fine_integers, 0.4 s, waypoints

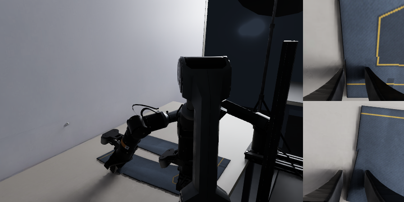R 422 127 16, 49 2 -87, 3 -100 -1, 30. L 132 91 18, 0 -1 -100, 7 -100 1, 28. Camera -127 648 513, 56 -77 -30, -81 -59 0
42166,12720,1636,-30266,-387,-7941,3018,13157,9145,1830,31333,1065,42,2772

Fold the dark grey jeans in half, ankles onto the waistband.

42408,12310,639,-30439,-454,-7832,3096,13122,9197,1831,31357,1066,18,2882
